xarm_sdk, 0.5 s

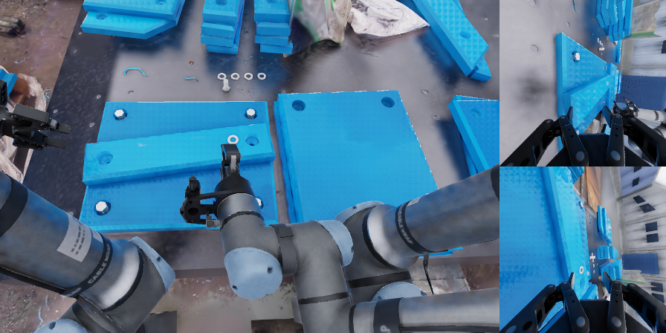R 350 2 166, 85 9 -51, 52 -11 85, 62. L 454 380 134, -4 -85 -53, 4 -53 85, 66. Camera 61 6 753, 41 -9 -91, -10 -99 5
right.set_servo_cartesian([350.4, 2.1, 166.4, 121.1, -8.3, 91.2])
right.set_gripper_position(603)
left.set_servo_cartesian([454.1, 380.4, 134.0, 122.1, 3.0, -0.9])
left.set_gripper_position(641)

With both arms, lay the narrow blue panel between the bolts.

right.set_servo_cartesian([350.3, 2.5, 166.8, 121.1, -8.4, 91.1])
left.set_servo_cartesian([456.1, 391.1, 159.3, 122.5, 2.6, -0.8])
left.set_gripper_position(645)
